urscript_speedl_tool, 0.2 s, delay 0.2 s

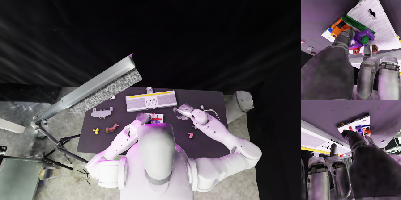R 192 1179 402, -31 95 10, 39 22 -90, 27, tips -44 -78 198, -43 -113 198, -26 -79 97, -5 -80 91, 14 -85 82. L -18 1266 365, 26 96 1, -1 -1 100, 37, tips -44 79 194, -45 128 195, -22 83 95, -3 85 90, 15 90 78. Camera 1301, -1 91 40, 100 1 0

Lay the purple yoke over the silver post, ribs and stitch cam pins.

speedl(in_tool([0.000, 0.000, 0.000, 0.00, 0.00, 0.00]), a=5) # right
rq_move(179) # right
set_thumb([0.000, 0.000, 0.000]) # right
set_index([0.000, 0.000, 0.000]) # right
set_middle([0.000, 0.000, 0.000]) # right
set_ring([0.000, 0.000, 0.000]) # right
set_little([0.000, 0.000, 0.000]) # right
speedl(in_tool([0.000, 0.000, 0.000, 0.04, 0.00, -0.01]), a=5) # left
rq_move(102) # left
set_thumb([-0.017, -0.037, 0.007]) # left
set_index([-0.014, 0.039, 0.004]) # left
set_middle([0.000, 0.000, 0.000]) # left
set_ring([0.000, 0.000, 0.000]) # left
set_little([0.000, 0.000, 0.000]) # left
